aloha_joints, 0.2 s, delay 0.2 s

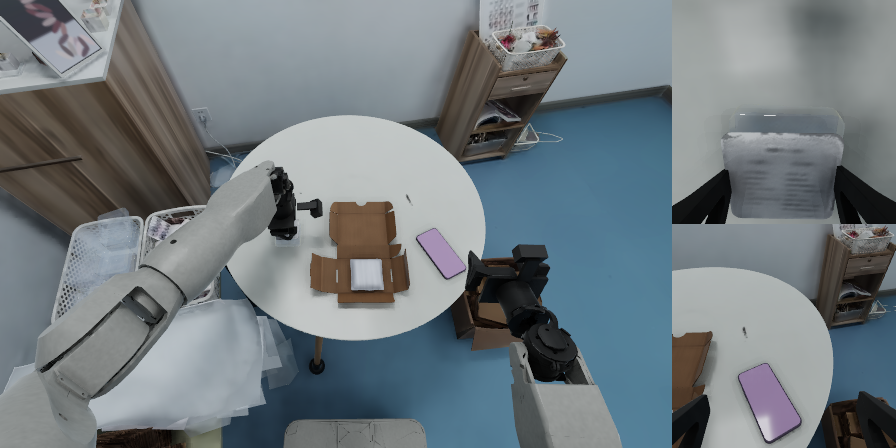R joints 30 -3 -4 125 -4 -26 0, 450 -256 234, 93 -3 -36, -3 -100 0, 89. L joints 38 28 -54 -63 -32 27 71, 636 194 42, 1 -5 -100, -100 -5 -1, 61. Torso joints -135. Base. Camera 165 60 834, 52 0 -85, -1 -100 0
[0.659, 0.497, -0.938, -1.106, -0.553, 0.465, 1.240, 0.68, 0.527, -0.047, -0.062, 2.190, -0.070, -0.459, -0.008, 0.99, -0.135, 0.000, 0.000, 0.000]

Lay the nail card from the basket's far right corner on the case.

[0.654, 0.483, -0.939, -1.074, -0.553, 0.450, 1.221, 0.22, 0.527, -0.047, -0.062, 2.190, -0.070, -0.459, -0.008, 0.99, -0.135, 0.000, 0.000, 0.000]
